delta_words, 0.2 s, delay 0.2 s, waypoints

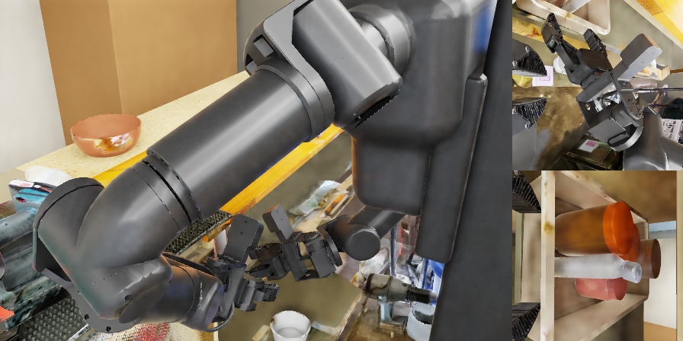R -49 765 1001, -75 48 46, 51 -1 86, 100. L 15 661 799, 38 58 72, 86 6 -50, 25. Camera 804, 0 45 89, 100 0 0

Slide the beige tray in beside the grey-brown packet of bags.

R left 1 up 1 away 2 tipaway 0 close 2 L near 1 cw 1 open 1
